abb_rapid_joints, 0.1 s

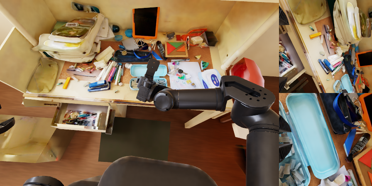R joints 95 -159 -71 -103 -133 -23 -70, 531 5 45, 63 -2 -77, -21 -97 -15, 22. L joints 26 34 73 -122 4 50 -97, 262 539 201, 69 -43 -59, -50 -86 4, 94. Camera 148 19 714, 41 3 -91, 7 -100 0
T_ROB_R: MoveAbsJ [94.6,-159.2,-70.6,-102.7,-132.5,-23.4,-70.1], vmax, fine, tool0;
T_ROB_R: g_MoveTo 22.1;
T_ROB_L: MoveAbsJ [26.1,34.3,73.3,-122.1,4.4,50.2,-97.2], vmax, fine, tool0;
T_ROB_L: g_MoveTo 94.4;

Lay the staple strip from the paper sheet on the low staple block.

T_ROB_R: MoveAbsJ [95.7,-159.1,-70.0,-102.2,-131.8,-24.0,-69.0], vmax, fine, tool0;
T_ROB_R: g_MoveTo 22.5;
